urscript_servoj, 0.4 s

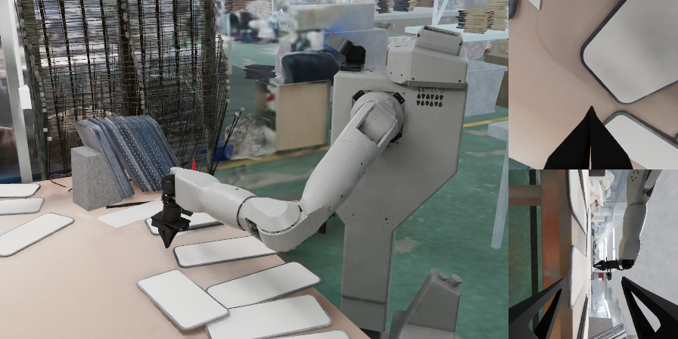R joints 2 -40 61 121 74 2 -6, 266 130 51, 38 93 0, 0 0 100, 88. L joints 36 61 -45 -99 -26 21 81, 578 373 59, 16 2 -99, -98 13 -16, 0. Torso joints -379. Base. Head 25 57. Camera -168 1829 895, 29 -89 -34, -95 -31 0
servoj([0.0317, -0.6939, 1.0632, 2.1152, 1.2907, 0.0366, -0.0996]) # right
rq_move(6) # right
servoj([0.6334, 1.0701, -0.7792, -1.7258, -0.4484, 0.3604, 1.4063]) # left
rq_move(255) # left
set_torso([-0.379])
set_base([0.000, 0.000, 0.0000])
set_head([0.4377, 0.9986])

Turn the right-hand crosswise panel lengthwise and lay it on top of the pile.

servoj([0.0228, -0.6571, 1.0635, 2.0372, 1.2952, 0.0378, -0.1373]) # right
rq_move(159) # right
set_base([0.000, 0.000, 0.0001])
